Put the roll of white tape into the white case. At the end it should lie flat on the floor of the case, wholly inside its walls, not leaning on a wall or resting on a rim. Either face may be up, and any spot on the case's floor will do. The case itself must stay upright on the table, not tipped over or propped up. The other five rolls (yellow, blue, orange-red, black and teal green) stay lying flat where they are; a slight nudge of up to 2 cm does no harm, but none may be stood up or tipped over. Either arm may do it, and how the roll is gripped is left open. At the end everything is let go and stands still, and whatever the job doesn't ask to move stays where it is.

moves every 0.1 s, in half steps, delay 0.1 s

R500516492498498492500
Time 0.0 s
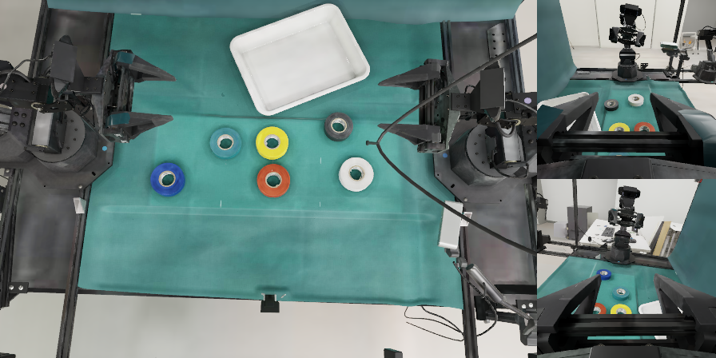C576 R545662323400501502502483599065 L460661325600501499499499400066

R502530483498494482500
R503550468495490470494
R504562456495486462494
R503564452494486460494
R501564452496486458500
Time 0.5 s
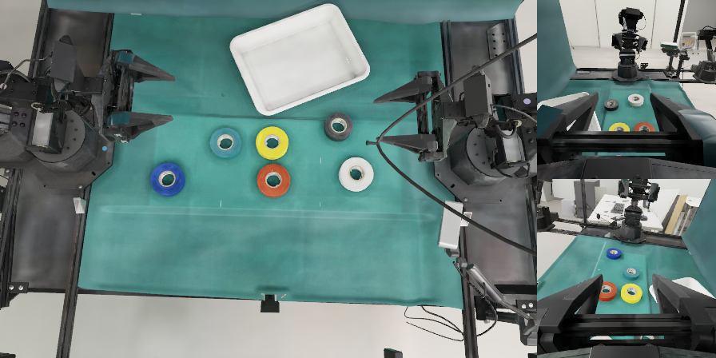C576 R545674318403524495491488599059 L460661325600501499499499400066

R501560454498488457495
R500560457502490458500
R501558461506490459495
R500558465506488459500
R499552471505492460495
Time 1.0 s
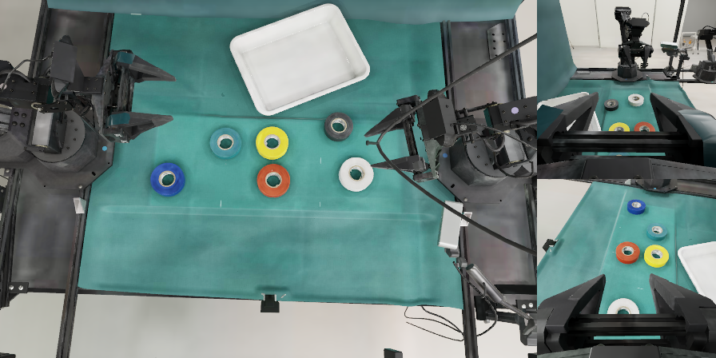C576 R546691310418556487481494598052 L460661325600501499499499400066

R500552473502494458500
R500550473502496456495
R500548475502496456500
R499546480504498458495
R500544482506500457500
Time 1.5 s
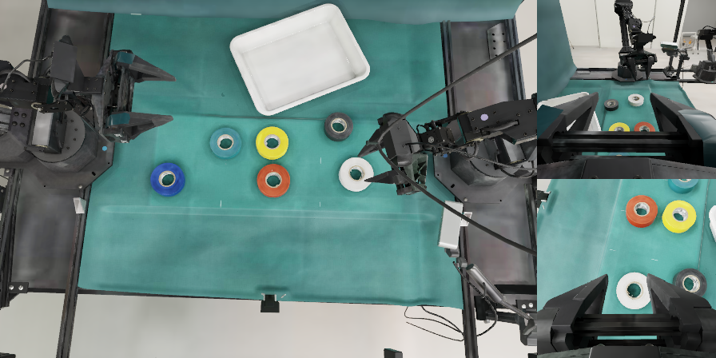C576 R547705306443581488479500598045 L460661325600501499499499400066

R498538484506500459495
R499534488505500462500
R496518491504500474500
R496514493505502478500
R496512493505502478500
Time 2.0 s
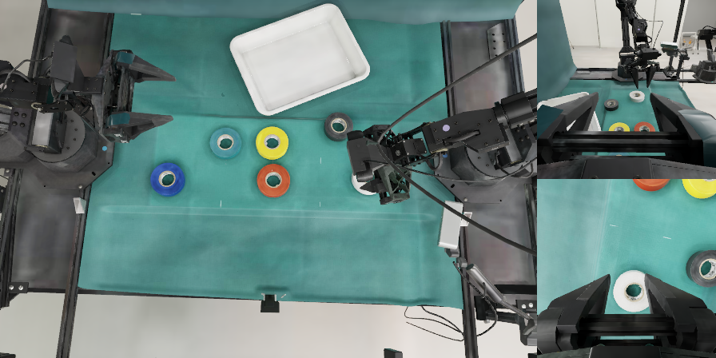C576 R547714305468594493481501598041 L460661325600501499499499400066

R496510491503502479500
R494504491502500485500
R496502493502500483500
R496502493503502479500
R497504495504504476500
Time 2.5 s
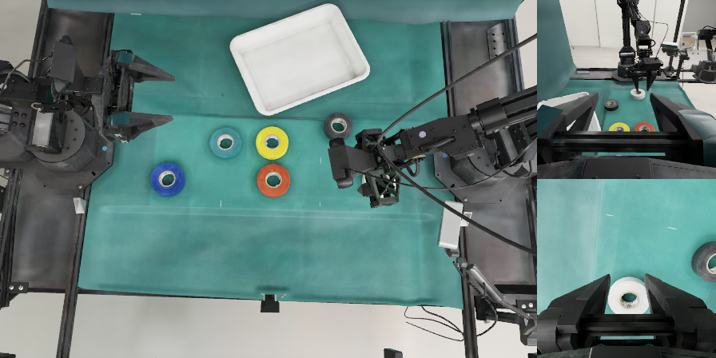C576 R547718304485599496483501599041 L460661325600501499499499400066

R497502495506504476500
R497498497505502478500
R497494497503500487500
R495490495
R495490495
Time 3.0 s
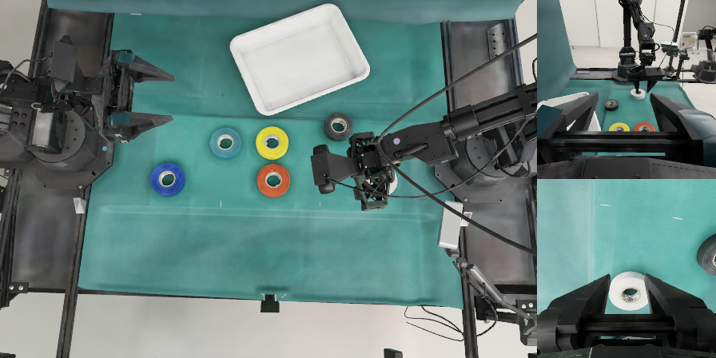C576 R548720304501600500486500599041 L460661325600501499499499400066

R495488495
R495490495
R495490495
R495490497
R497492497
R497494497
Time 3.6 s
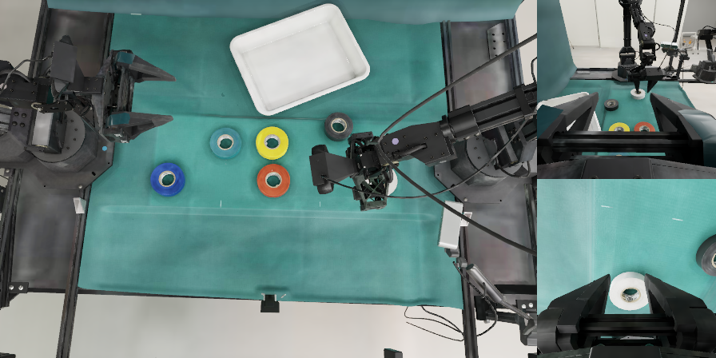C576 R547720304500600500486500599041 L460661325600501499499499400066

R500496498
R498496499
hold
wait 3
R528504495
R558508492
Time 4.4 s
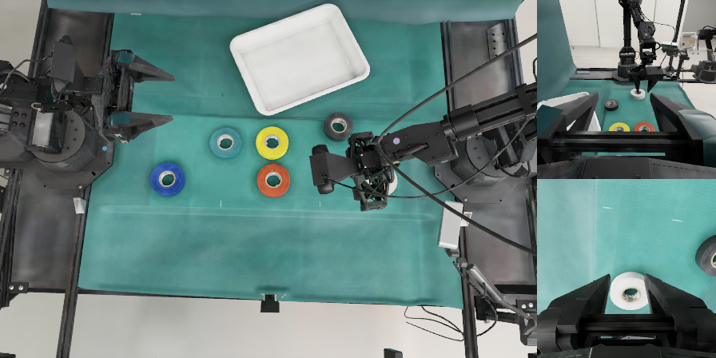C576 R548719304499600499485500599041 L460661325600501499499499400066

R580518489
R582524490
R569526495
R553532499
R540540503
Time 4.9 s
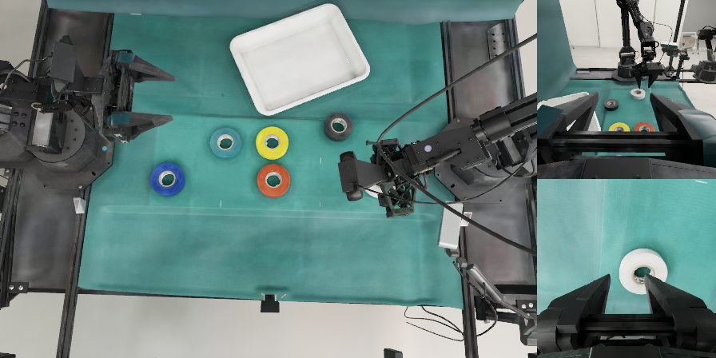C576 R561722301498600499485501599041 L460661325600501499499499400066

R528532505
R520530505
R514530505
R512532505
R512534505
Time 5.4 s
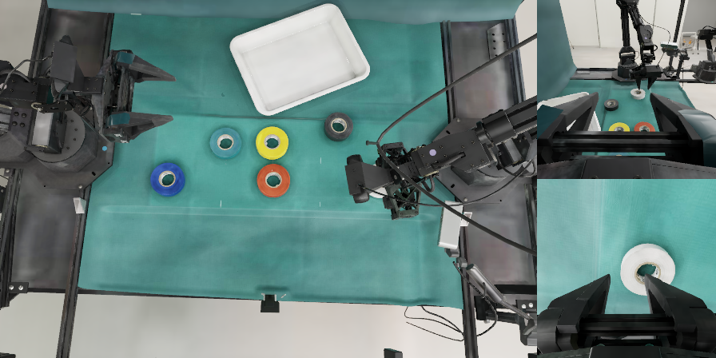C576 R563726301497600498485501599041 L460661325600501499499499400066

R512528505503500495500
R512528505502502493500
R514530505502502493500
R512526505502500493500
R507522502502500493500
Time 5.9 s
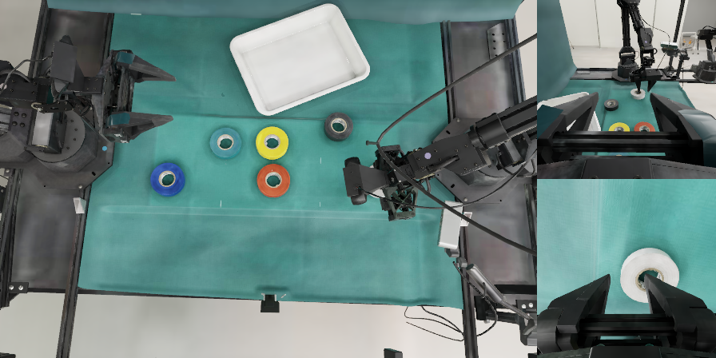C576 R563729300497600498485501599041 L460661325600501499499499400066

R504520501502500493500
R502516501
R502512501
R502510501
R505508503
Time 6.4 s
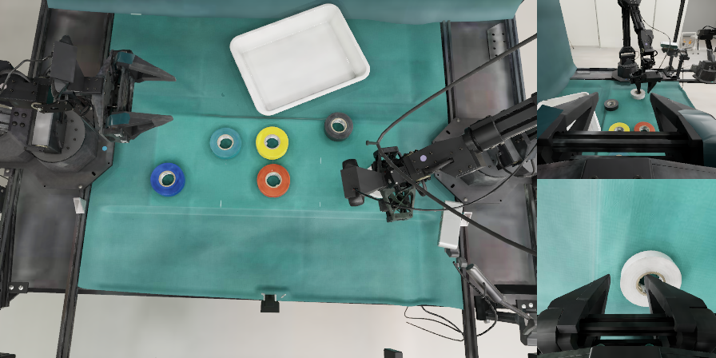C576 R562731300498600499485501599041 L460661325600501499499499400066

R505508503
R505508503
R505508503
R502504501
R502504501
hold
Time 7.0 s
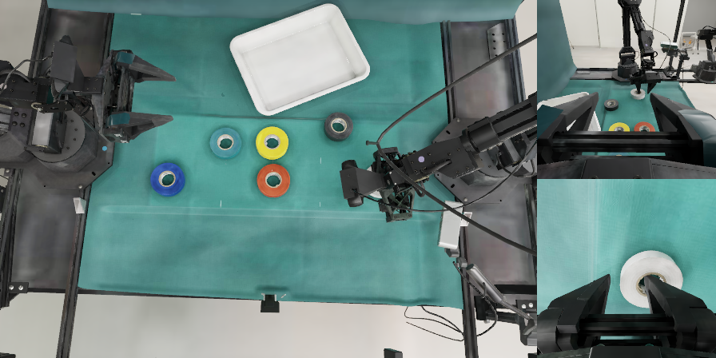C576 R563732300499600499485501599041 L460661325600501499499499400066

hold
R502500501500500500460
R502500501500500500460
R502500501500500500474
R502500501500500500476
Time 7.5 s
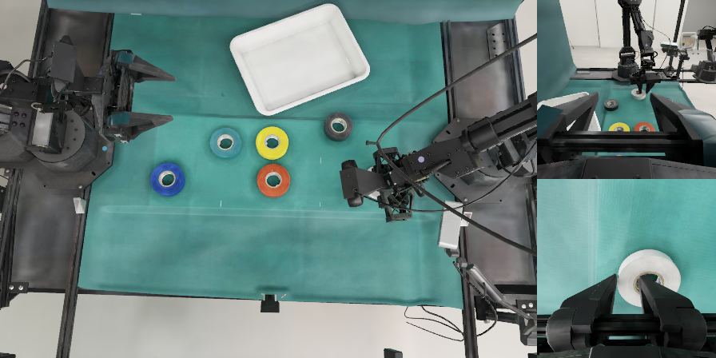C576 R563732300499600499485501599025 L460661325600501499499499400066

R502500501500500500476
R502500501500500500476
R500478500
R500458498
R488428511
R475408523
R462422544
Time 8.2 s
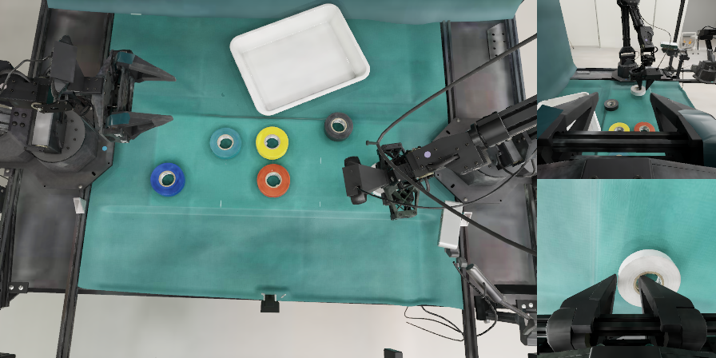C576 R564725302501600500485500599025 L460661325600501499499499400066

R455444559
R450458566
R464470546
R462480546
R456488554
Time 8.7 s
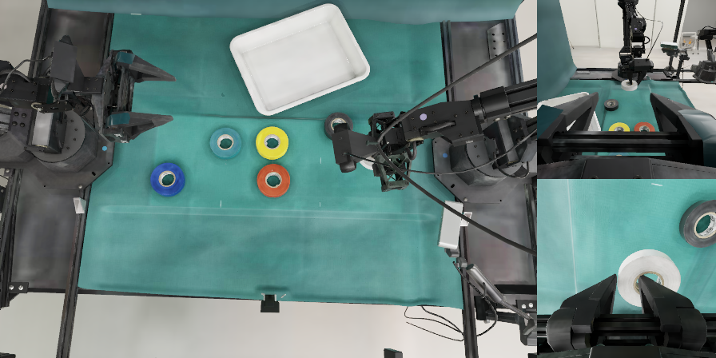C576 R556715314500600500485500599025 L460661325600501499499499400066

R449488568
R462490548
R461492549
R456494554
R447494571
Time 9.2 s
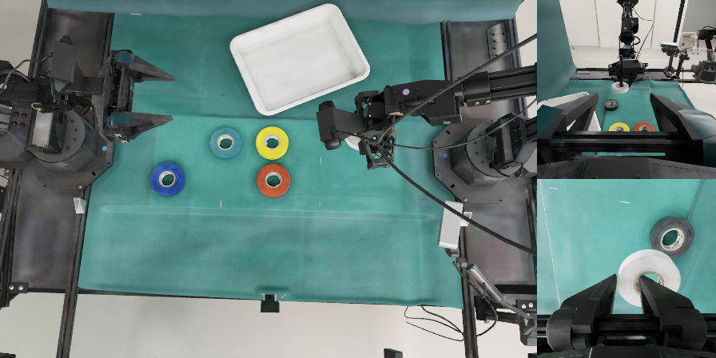C576 R548714326500600500484500599025 L460661325600501499499499400066

R463494552
R463494550
R456492556
R447492571
R461492553
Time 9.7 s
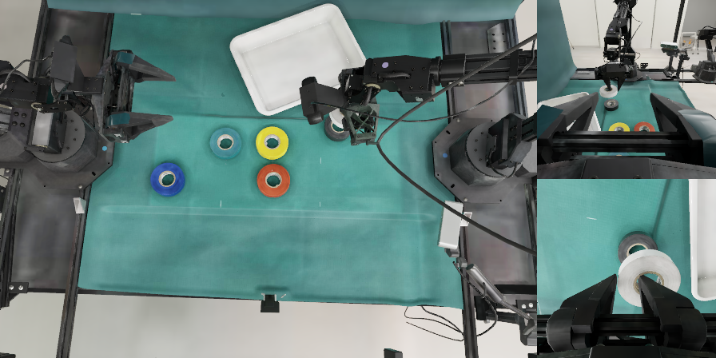C576 R541714339501600500485500599025 L460661325600501499499499400066

R461492553
R455492559
R448492573
R464490554
R461490553
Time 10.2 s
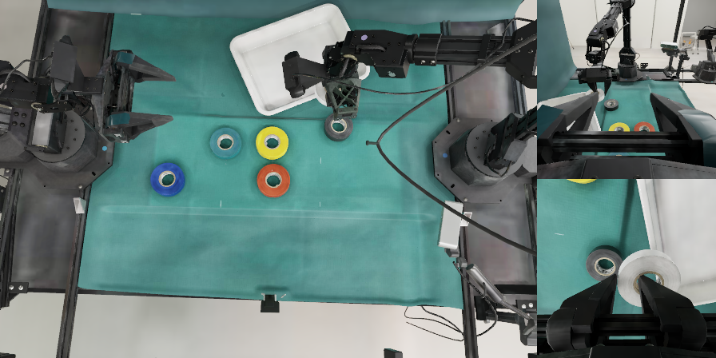C576 R534715352501600500486500599025 L460661325600501499499499400066

R455490559
R450492572
R464492556
R464498554
R457502558
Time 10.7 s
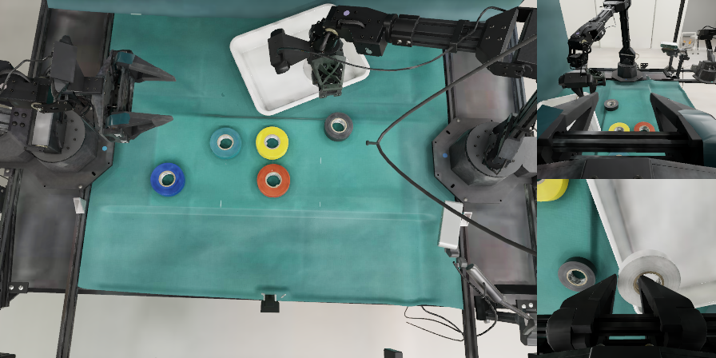C576 R526716363501600500486500599025 L460661325600501499499499400066

R451508568
R466502554
R473518542
R473532533
R471540534
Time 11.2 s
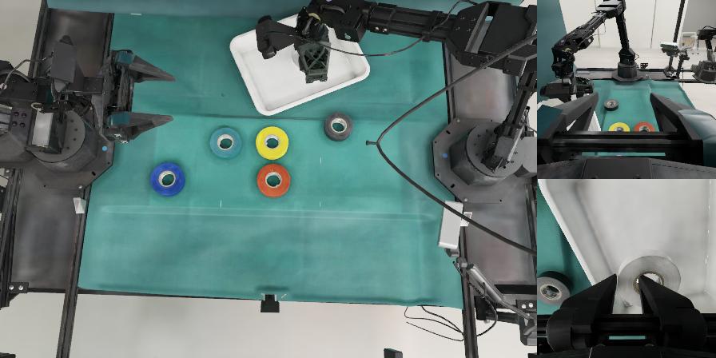C576 R520723373502600500485501599025 L460661325600501499499499400066

R475530531
R481522523503500505490
R487518514
R488514509
R491510506
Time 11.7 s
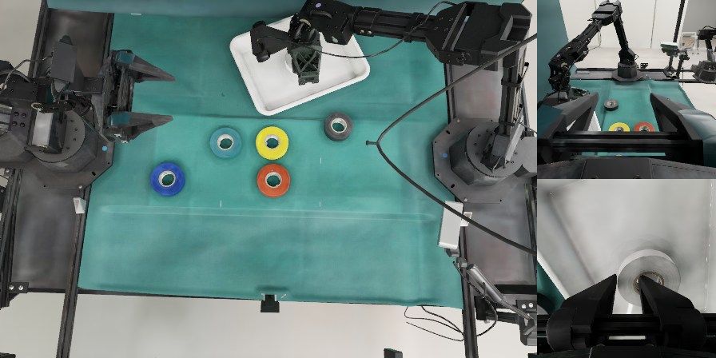C576 R518731377501600500486500599025 L460661325600501499499499400066

R495510503
R495506503
R497506503
R497506503
R497504505
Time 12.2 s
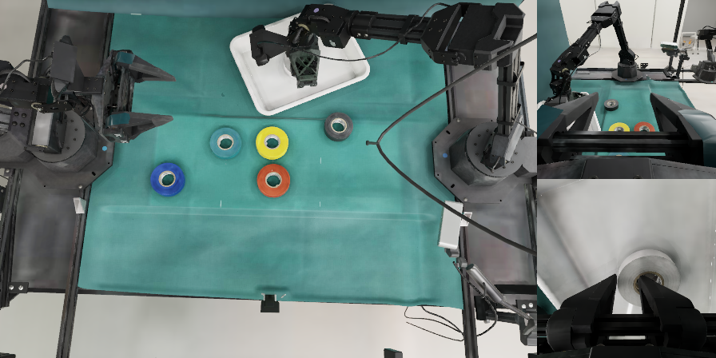C576 R518735377501600500485500599025 L460661325600501499499499400066

R497500503
R497498503
R499498504
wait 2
R498498500500500502514
R500496500500500500514
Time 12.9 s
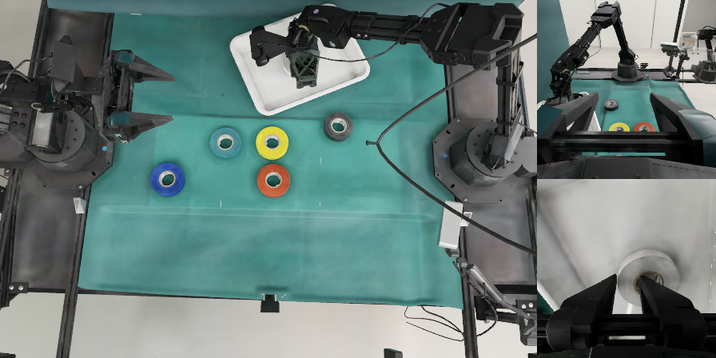C576 R517735377500600501485499599025 L460661325600501499499499400066

R500496500500500500511
R498494500
R493476504
R487458507
R485424508
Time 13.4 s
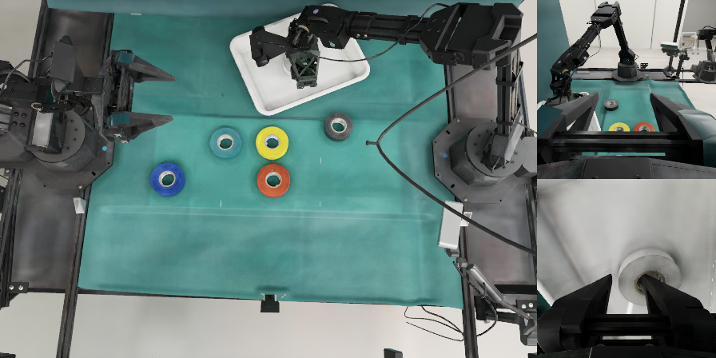C576 R517734377502600500485500599037 L460661325600501499499499400066

R483398508
R493374504501500506500
R502362500504500507500
R513374495504500507500
R520394491503500505500
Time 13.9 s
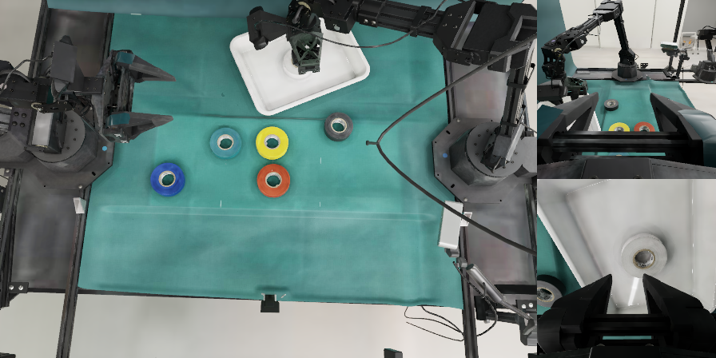C576 R518714376503600499485501599037 L460661325600501499499499400066

R513430495503500505500
R504456499501500506500
R500476500
R500480502
R497478503
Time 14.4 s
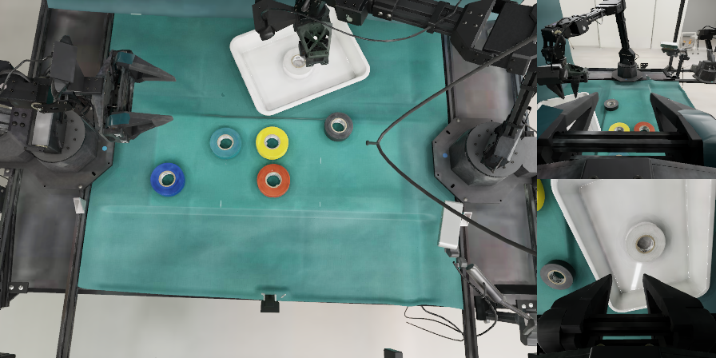C576 R520708375502600500485501599037 L460661325600501499499499400066

R498480500
R497484503
R496490501
R497492503
R498496500
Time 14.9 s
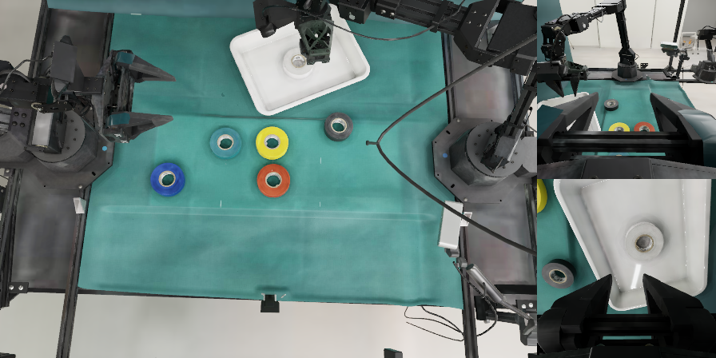C576 R520706375500600500485500599037 L460661325600501499499499400066

hold
hold
hold
hold
hold
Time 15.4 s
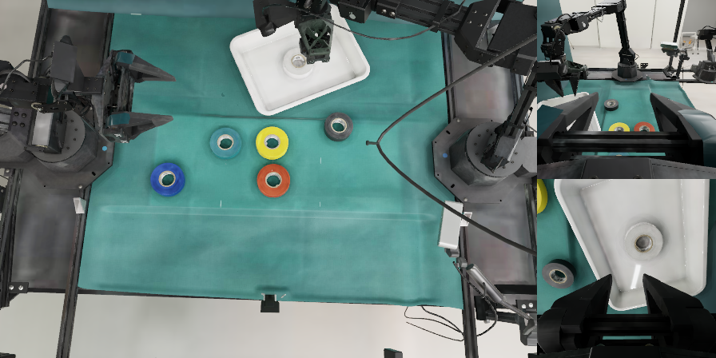C576 R520705375500600500485500599037 L460661325600501499499499400066

hold
hold
hold
hold
hold
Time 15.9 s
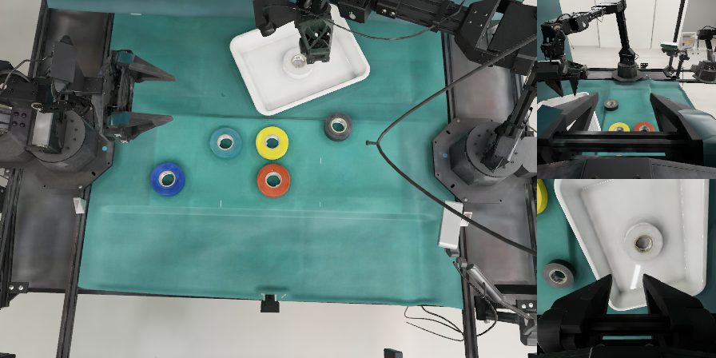C576 R520705375500600500485500599037 L460661325600501499499499400066

hold
hold
hold
hold
hold
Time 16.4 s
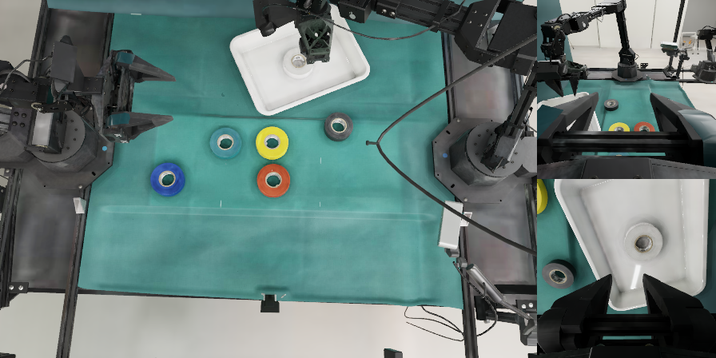C576 R520705375500600500485500599037 L460661325600501499499499400066

done
